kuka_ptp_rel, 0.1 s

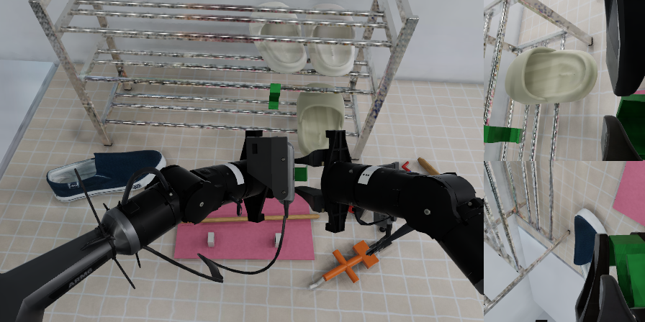R joints 27 82 -73 24 40 88, 337 -59 275, 51 58 -63, -73 -9 -67, 39. L joints -41 93 -75 -13 20 70, 370 -25 237, 59 -58 -56, -73 -8 -68, 22. Camera 10 11 764, 58 5 -81, 8 -100 0

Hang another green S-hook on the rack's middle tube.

R: PTP_REL {A1 0.03, A2 -0.04, A3 0.10, A4 -0.01, A5 0.34, A6 -0.05}
R: GRIP(40.4)
L: GRIP(0.0)
